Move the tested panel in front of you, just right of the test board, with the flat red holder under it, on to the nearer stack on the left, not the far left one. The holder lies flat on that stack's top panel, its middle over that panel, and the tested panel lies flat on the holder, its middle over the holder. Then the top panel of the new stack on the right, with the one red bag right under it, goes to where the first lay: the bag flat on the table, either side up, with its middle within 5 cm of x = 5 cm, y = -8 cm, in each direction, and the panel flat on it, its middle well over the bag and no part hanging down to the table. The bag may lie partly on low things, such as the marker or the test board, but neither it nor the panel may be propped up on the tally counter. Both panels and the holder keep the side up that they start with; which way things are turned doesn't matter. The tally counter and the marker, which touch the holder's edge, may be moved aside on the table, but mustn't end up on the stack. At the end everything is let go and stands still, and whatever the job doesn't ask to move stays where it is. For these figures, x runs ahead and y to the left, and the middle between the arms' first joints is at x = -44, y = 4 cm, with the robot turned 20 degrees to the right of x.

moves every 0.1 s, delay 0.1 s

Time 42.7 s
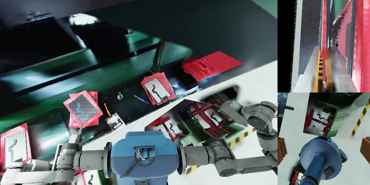C561 R626710329498597526574519436068 L392776333520501598501600499002

L501523500
L501511500
L500502500
hold
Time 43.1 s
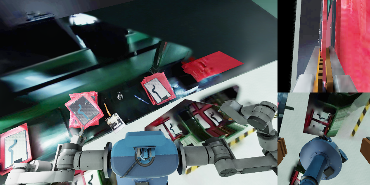C561 R626710329498597526574519436068 L392782332520501598501600499002

hold
hold
L500500500500500500539
L500500500500500500539
L500500500499500500517
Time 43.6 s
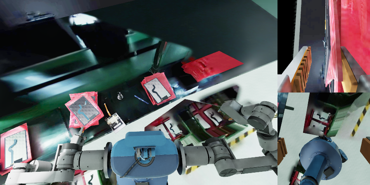C561 R626710329498597526574519436068 L392782332520501598500600499031

hold
hold
hold
L498501494
L497500489
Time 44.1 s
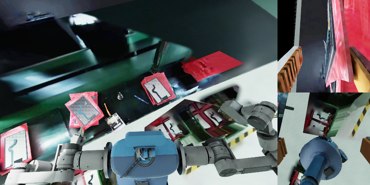C561 R626710329498597526574519436068 L392782332520501598500600499040

L498500490
L498500490
L497500489
L497500490
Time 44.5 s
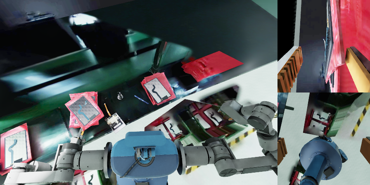C561 R626710329498597526574519436068 L391782328520501598500600499040

L498500490
L498499491
L498499492
L498500493
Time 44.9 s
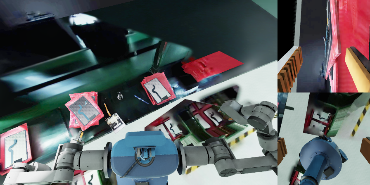C561 R626710329498597526574519436068 L390782323520501598501600499040

L498496492
L498491491
L498493493
L499492495
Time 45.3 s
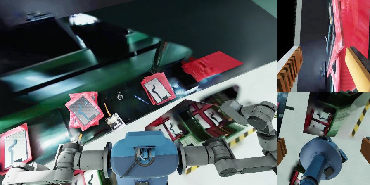C561 R626710329498597526574519436068 L389780320520501598500600499040

L499488495
L499490496
L499496498
hold
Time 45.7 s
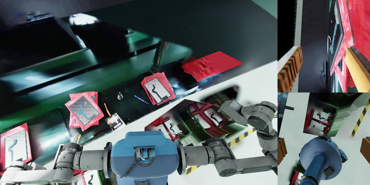C561 R626710329498597526574519436068 L389776318520501598500600499040

hold
hold
L502498502502499499500
L507491507506496496500
L513481513510492492500
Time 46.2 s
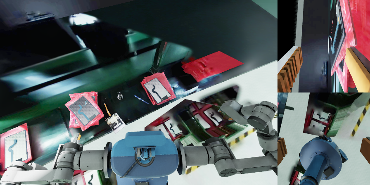C561 R626710329498597526574519436068 L390775319519498598502600501040

L516472517514488488500
L517466518516484485500
L514462517516481482500
L511461514515479480500
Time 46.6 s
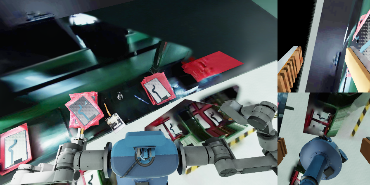C561 R626710329498597526574519436068 L396762326496475597516595525040

L507463510512478479500
L505468506509479477500
L503475502506481477500
L503481499503484479500
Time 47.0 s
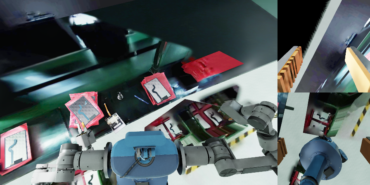C561 R626710329498597526574519436068 L398746330457466584530582549040

L504487497500487481500
L504491497499490483500
L504495498499494487500
L503497499499497493500
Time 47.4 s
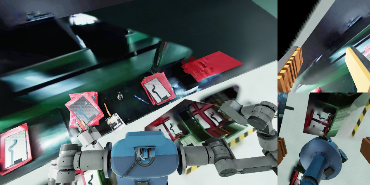C561 R626710329498597526574519436068 L399741329435479573541572556040

hold
hold
hold
hold
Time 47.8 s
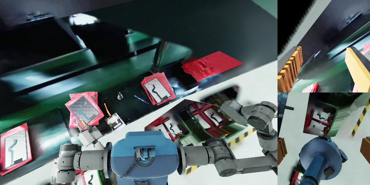C561 R626710329498597526574519436068 L400740329433483572543570557040

hold
L502502503500501499500
L508507511500503498500
L517512521500506496500
L525518530500509494500
L532524538499511491500
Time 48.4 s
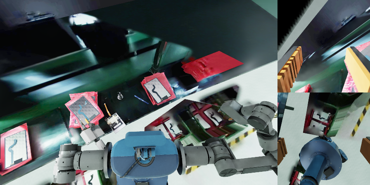C561 R626710329498597526574519436068 L405744336437486576550568554040

L538530544498512489500
L543533548498512486500
L545535550497512484500
L547537550495512482500
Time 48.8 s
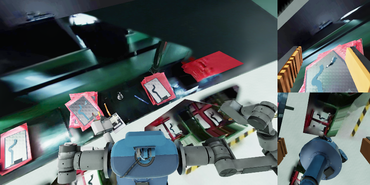C561 R626710329498597526574519436068 L421758356450498587571557542040

L548538547494510480500
L547537544494508479500
L545533539494507479500
L542530534493506479500
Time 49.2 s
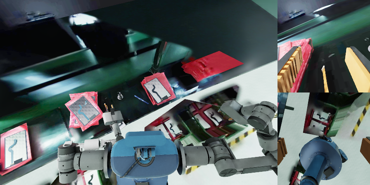C561 R626710329498597526574519436068 L441774376466518592590533527040

L539526528493504480500
L534521523494502482500
L528515517495502485500
L521510511496501489500
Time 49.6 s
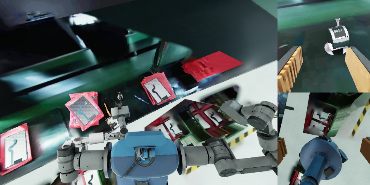C561 R626710329498597526574519436068 L456785388478534592598507521040

L512505506497500494500
L504502502
hold
hold
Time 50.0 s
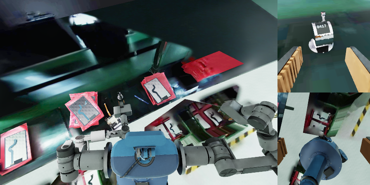C561 R626710329498597526574519436068 L461787391481538590598500520040

hold
hold
L499502506500499500518
L497504511500498500518
L497504512
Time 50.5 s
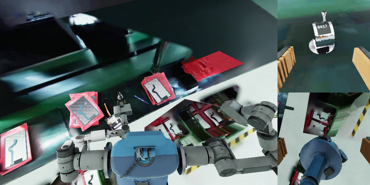C561 R626710329498597526574519436068 L460788392480538590598500521055

L497504512500498500500
L497504512
L498503511500498500500
L497504511
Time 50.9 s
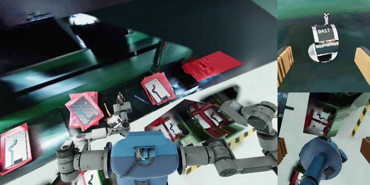C561 R626710329498597526574519436068 L459790397478538590597500524057

L498504510
L498503509500499500500
L498502507
L499502506
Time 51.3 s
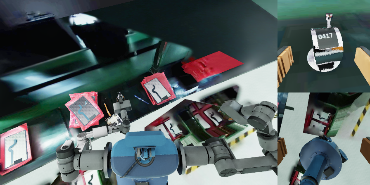C561 R626710329498597526574519436068 L457791402476539589597500526057

L499502506
L498502506500499500500
L498502506
L500502504
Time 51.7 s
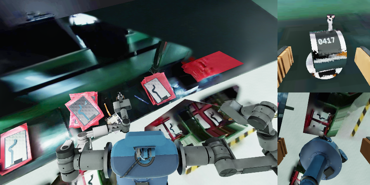C561 R626710329498597526574519436068 L457792404476538589596500527057

L499502503
L499501504
L499501504
L499501504
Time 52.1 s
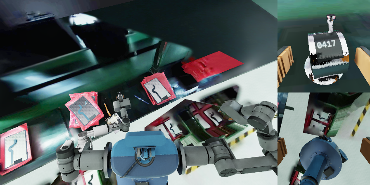C561 R626710329498597526574519436068 L456793406476538589596500527057

L499501503
L499502503
L500501502
L500500502
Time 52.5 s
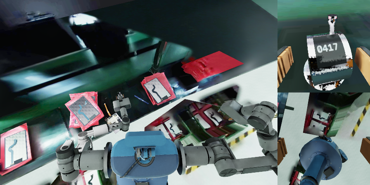C561 R626710329498597526574519436068 L456793407475538589596500527057

L500501502
L500501502
L500501502
L499501502
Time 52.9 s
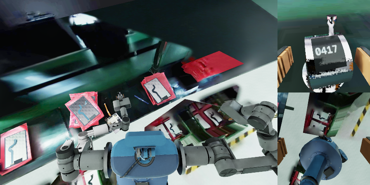C561 R626710329498597526574519436068 L456794408475538589596500527057

L499500502
L499501502
L500501502
L500501502
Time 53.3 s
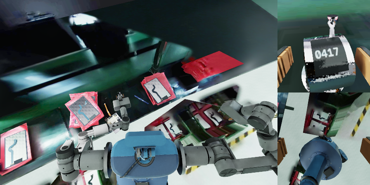C561 R626710329498597526574519436068 L455794409476538589596500527057

L500501502
L499500503
L499500502
L500500500500500500463
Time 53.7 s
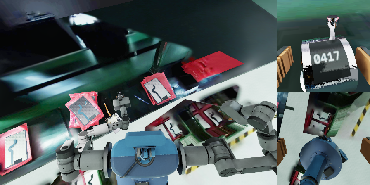C561 R626710329498597526574519436068 L455794410476538589596500527057

L500500500500500500463
L500500500500500500488
L500500500500500500491
L500500500500500500491
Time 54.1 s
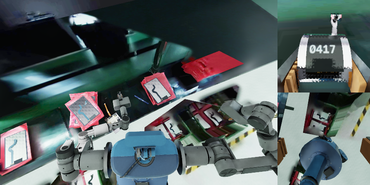C561 R626710329498597526574519436068 L455794410476538589596500527031

L500500500500500500491
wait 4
L498497505
L497493509
L498494507
L497498509
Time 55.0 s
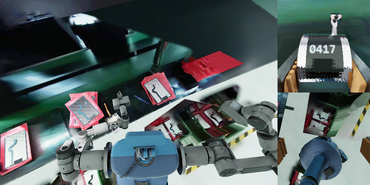C561 R626710329498597526574519436068 L455793412476539589596499527031

L496499512
L498499509
L498499509
L497500512
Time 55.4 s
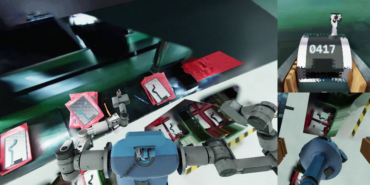C561 R626710329498597526574519436068 L453793416475539589596499527031

L497500509
L497500509
L496499512
L497499509
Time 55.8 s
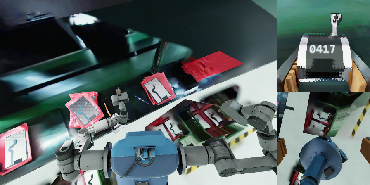C561 R626710329498597526574519436068 L452793420476539589596499527031

L498501508
L498502510
L498502510
L498503508
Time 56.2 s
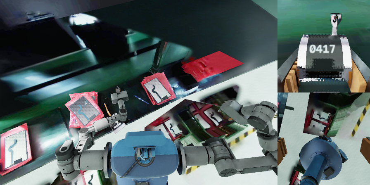C561 R626710329498597526574519436068 L450793425475539589596500527031

L498504506
L498504506
L499502504500500500528
L500500501500500500528
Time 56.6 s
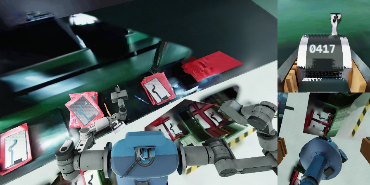C561 R626710329498597526574519436068 L449794428476538589596500527040

L500500500500500500509
hold
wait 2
L502497495
L503495491
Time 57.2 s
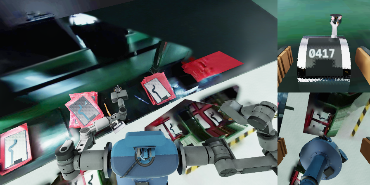C561 R626710329498597526574519436068 L449794427476538589596500527058

L502495491
L501496492
L501497493
L501497494
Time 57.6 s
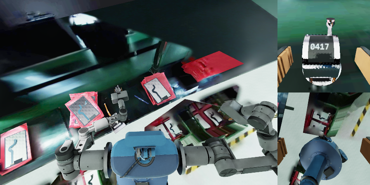C561 R626710329498597526574519436068 L451792424476538589596499526058

L501497494
L501497494
L501498495
L501498496
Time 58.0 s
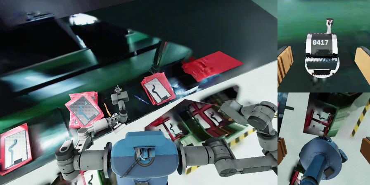C561 R626710329498597526574519436068 L451791421476538589596499526058

L501498497
L500499497
L500499496
L500498497
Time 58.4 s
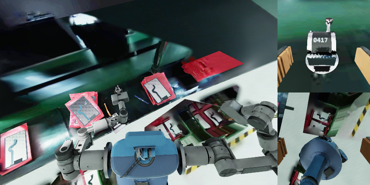C561 R626710329498597526574519436068 L452790420476538589596499526058

L501498497
L501499497
L500499498
L500499498
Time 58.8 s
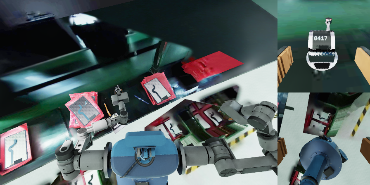C561 R626710329498597526574519436068 L452789419476538589596499526058

L500499498
L500499498
L500499498
L500499498
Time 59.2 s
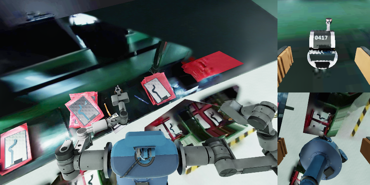C561 R626710329498597526574519436068 L452789418476538589596499526058

L501499498
L501499498
hold
L500500498
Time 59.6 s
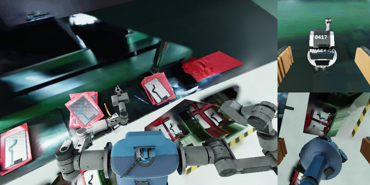C561 R626710329498597526574519436068 L452788417476538589596499526058

L500499498
hold
hold
hold
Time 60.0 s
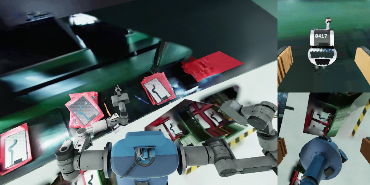C561 R626710329498597526574519436068 L453788416476539589596499526058

hold
L498500498501500502500
L494499492501501506500
L490497485502501511500
L484494478503501515500
L481491470504501518500
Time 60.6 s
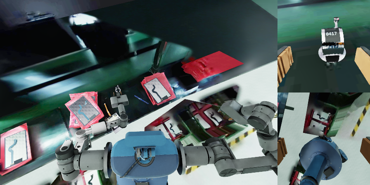C561 R626710329498597526574519436068 L449787412472533590596511525058

L478486462505501521500
L474481456505500522500
L471475451506498522500
L469469447507496522500
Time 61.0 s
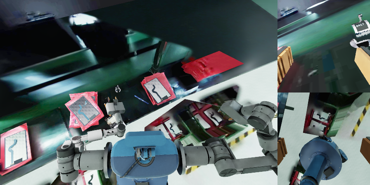C561 R626710329498597526574519436068 L441781397466519592589537525058

L466465442506494520500
L465462440506493517500
L463463440506491515500
L463463442505490513500
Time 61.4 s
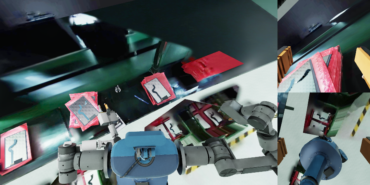C561 R626710329498597526574519436068 L425764368454497589569562538058

L465467446503490510500
L467472452502490507500
L472477461502491505500
L479484471501494503500
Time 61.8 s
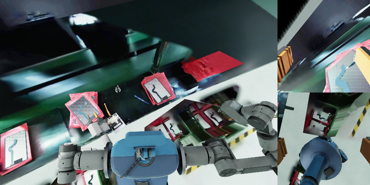C561 R626710329498597526574519436068 L411750346442486580552569550058

L488491483501497501500
L496497494
hold
hold
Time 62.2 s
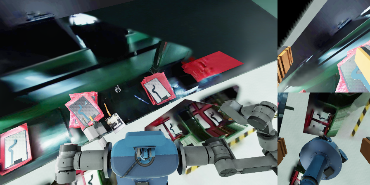C561 R626710329498597526574519436068 L407747340439484578549570552058

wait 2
R499500501
R497501504500502502500
R495503508501504504500
R492504512501505505500
R489505516501507506500
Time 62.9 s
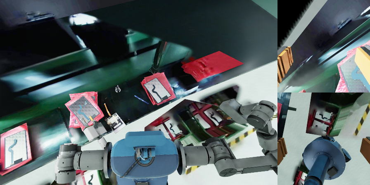C561 R624711331495596527571522433068 L407747340439484578549570552058

R487506520501509508500
R485508523500511510500
R483509526500512511500
R482511530501514512500
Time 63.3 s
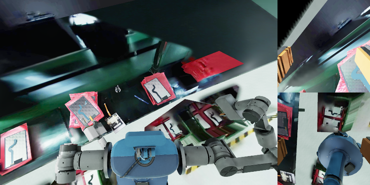C561 R618714340487595529556531424068 L407747340439484578549570552058

R481512532500515513500
R481513534500516514500
R481515536500518514500
R481516537499519516500
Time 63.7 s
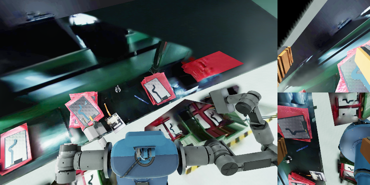C561 R609719355475591534528540413068 L407747340439484578549570552058

R481518538498519517500
R482520539498520517500
R483521539498521518500
R484523538497521519500
